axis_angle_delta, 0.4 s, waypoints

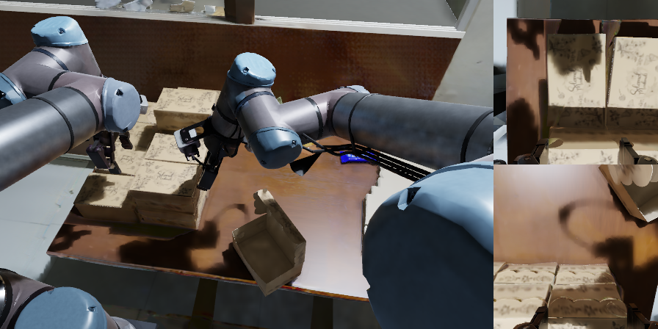R 374 171 163, -1 38 -93, -100 -2 0, 79. L 369 364 193, 1 -8 -100, 100 2 0, 73. Camera -117 -10 764, 66 11 -74, 15 -99 -1

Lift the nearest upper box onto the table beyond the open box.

right position: -0.4 0.0 -3.3; rotation: -0.32 0.34 0.89 0.4; gripper: 2.0
left position: -0.2 -0.1 -3.3; rotation: 0.56 0.28 0.78 0.7; gripper: 2.0
